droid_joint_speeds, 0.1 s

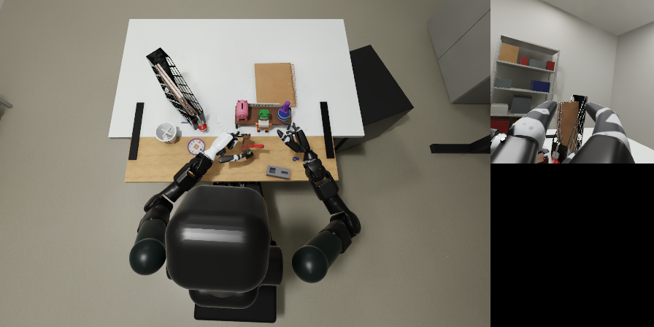R joints -28 -41 26 -12 38 -3 -6, 457 -155 313, 35 85 38, 89 -43 13, 29, tips 8 47 211, 14 91 203, -3 55 138, -25 64 135, -47 75 136. L joints -32 19 -36 1 15 4 1, 452 -31 150, 1 -100 -1, 97 1 26, 73, tips 4 29 178, 14 148 185, 25 88 133, 47 96 126, 69 107 120. Camera 31 -35 1120, 32 0 -95, 4 -100 1

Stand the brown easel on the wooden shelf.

[-0.01, 0.01, 0.01, 0.00, -0.01, 0.01, -0.01, 0.61, 0.000, 0.000, 0.000, 0.000, 0.000, 0.000, 0.000, 0.000, 0.000, 0.000, 0.000, 0.000, 0.000, 0.000, 0.000, -0.31, -0.04, -0.50, 0.02, 1.05, 0.23, 0.10, 0.73, 0.000, 0.000, 0.000, 0.000, 0.000, 0.000, 0.000, 0.000, 0.000, 0.000, 0.000, 0.000, 0.000, 0.000, 0.000]
